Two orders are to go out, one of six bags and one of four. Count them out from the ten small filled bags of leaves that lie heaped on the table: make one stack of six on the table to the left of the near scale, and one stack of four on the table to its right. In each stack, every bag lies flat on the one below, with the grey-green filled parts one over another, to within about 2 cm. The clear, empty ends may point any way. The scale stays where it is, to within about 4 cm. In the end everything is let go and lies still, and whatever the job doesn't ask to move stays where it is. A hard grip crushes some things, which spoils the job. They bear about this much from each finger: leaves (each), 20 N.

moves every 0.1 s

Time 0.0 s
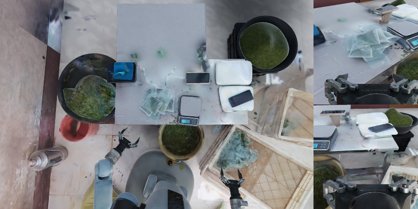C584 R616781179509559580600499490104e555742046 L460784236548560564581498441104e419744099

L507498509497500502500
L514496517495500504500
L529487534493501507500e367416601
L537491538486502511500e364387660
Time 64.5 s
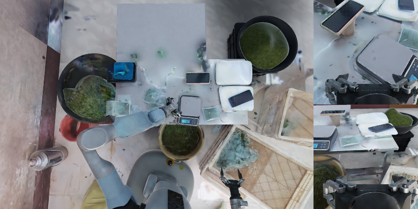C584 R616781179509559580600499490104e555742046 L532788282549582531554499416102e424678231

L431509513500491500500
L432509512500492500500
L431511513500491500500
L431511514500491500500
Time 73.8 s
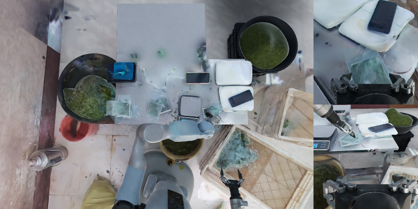C584 R616781179509559580600499490104e555742046 L601801268544582537565500424091e484701238

L492450502500500500512
L479456504501510500511
L466469503501519501505e452469508
L444488507501524504500
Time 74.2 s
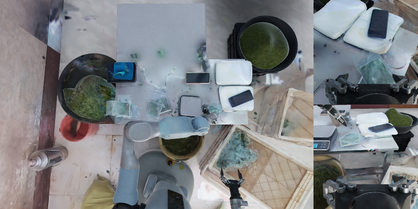C584 R616781179509559580600499490104e555742046 L590786269549582528549501413103e470689241

L436497506501527504500
L428504508500527504500
L429505508500527504500e459466492
L429504510501527504500e469468490
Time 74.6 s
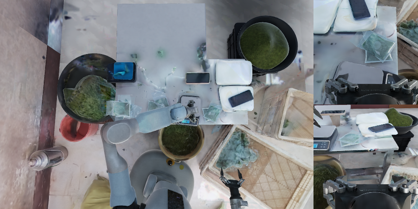C584 R616781179509559580600499490104e555742046 L563786270554584506507503400103e449678239

L427503514502527505500
L426504516501525505500
L429504514501526504500
L429505515501526504500
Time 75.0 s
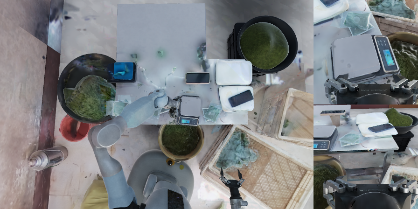C584 R616781179509559580600499490104e555742046 L534788273547587485465503407103e440673236

L428507516501526504500
L429508516501526504500e489512500
L429511515501525504500e491516501
L434510513501524503500
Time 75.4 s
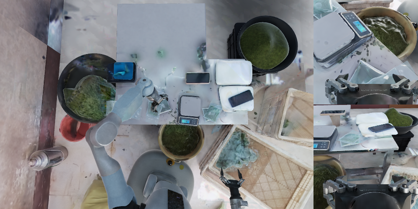C584 R616781179509559580600499490104e555742046 L505791277533589469430502429103e437677236

L436510513501524503500
L451508511501517503500
L466507509501511503500
L484502504500506501500
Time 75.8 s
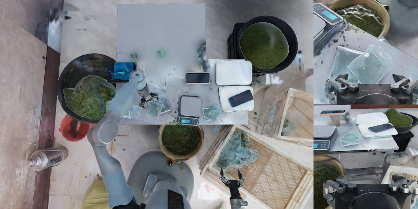C584 R616781179509559580600499490104e555742046 L488794280522590463415500448103e437681237

L494501503e496505499
Le496503499
hold
hold
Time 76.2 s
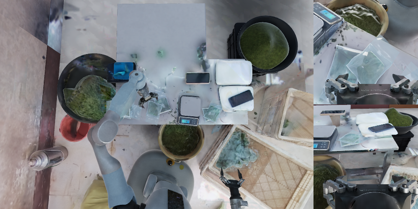C584 R616781179509559580600499490104e555742046 L487794280522590463414500448103e436682237

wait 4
L502509494500499500494
L505517488500499500494
L507525480500500500488
L508529477500500500488
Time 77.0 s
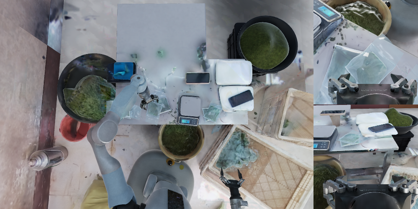C584 R616781179509559580600499490104e555742046 L489801276523591465415501447093e436684237

L507526480499500500488
L506522484498501500493e496517500
L505519489e496517500
L507518491
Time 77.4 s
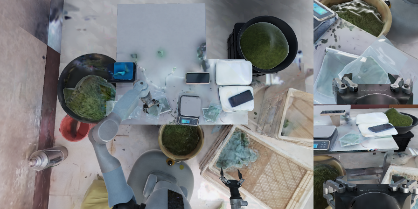C584 R616781179509559580600499490104e555742046 L491810271522590464415500447084e435689237

L504510495500500500494
L502503498500500500494
L501499500500500500488
L501499500500500500488
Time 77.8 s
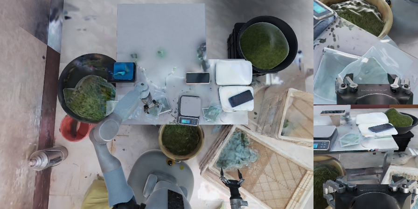C584 R616781179509559580600499490104e555742046 L492812270522590464415499447074e435690237

L501499500500500500488
L501499500500500500488
L501500500500500500488
L501500499500500500488
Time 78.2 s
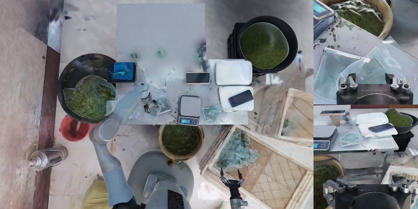C584 R616781179509559580600499490104e555742046 L492812270522591464415499447066e435690237

L501500499500500500494
L500500500500500499494
L500500500500500499494
L500500500500500500504
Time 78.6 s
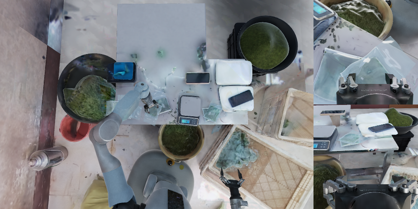C584 R616781179509559580600499490104e555742046 L492812270522590464415500447066e435689237

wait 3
L500493500
L500486500
L501470501
L501459500
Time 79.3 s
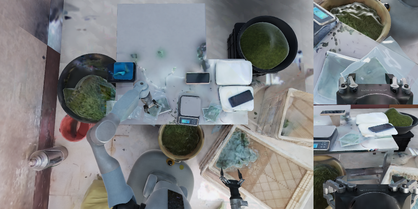C584 R616781179509559580600499490104e555742046 L492804270522590463415499447066e433686236

L508450501e486478492
L513446500e490477493
L532457499501495498500
L544471499500490498500
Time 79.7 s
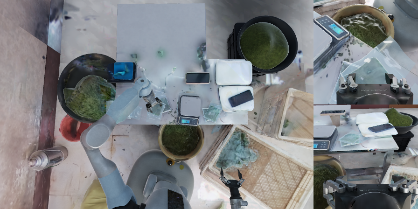C584 R616781179509559580600499490104e555742046 L500786270525590465419500442066e431678234

L556487494499488499500
L565496496500487499500
L569499493499487498500
L568501493499487499500
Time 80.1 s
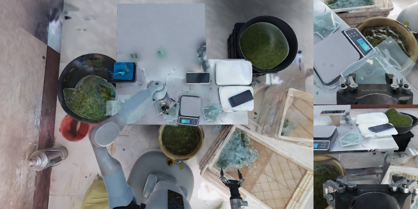C584 R616781179509559580600499490104e555742046 L527783269534589471433501426066e441677237

L567501494499487499500
L568500495499487498500
L567500497499486499500
L568500496499486499500
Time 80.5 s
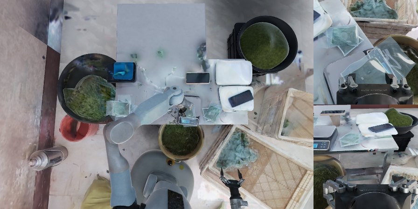C584 R616781179509559580600499490104e555742046 L556783267541588477450500413066e456679240

L569500496499486498500
L567500497499486498500
L567500497499486499500
L568500497499486499500
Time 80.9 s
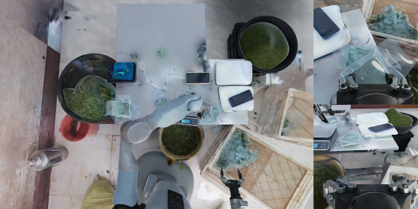C584 R616781179509559580600499490104e555742046 L584783265546587485470500405066e473684240

L562504498500487498500e541521495
L554509499500488498500
L532515499499493499500
L515517500
